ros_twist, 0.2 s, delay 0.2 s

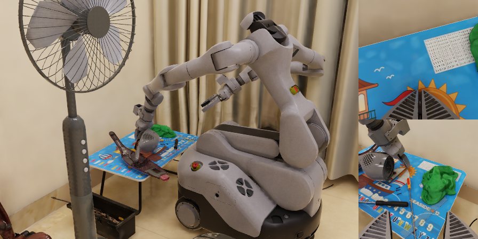R 418 -230 197, 63 47 -61, 60 -80 0, 80. L 688 40 17, 44 -7 -89, -16 -99 0, 2. Camera -689 1515 875, 56 -76 -34, -81 -59 0

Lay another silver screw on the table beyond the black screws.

right_twist: {linear: {x: 0.000, y: 0.000, z: 0.000}, angular: {x: 0.00, y: 0.00, z: 0.00}}
right_gripper: {position: 0.080}
left_twist: {linear: {x: -0.001, y: -0.001, z: -0.002}, angular: {x: 0.00, y: 0.01, z: -0.01}}
left_gripper: {position: 0.017}
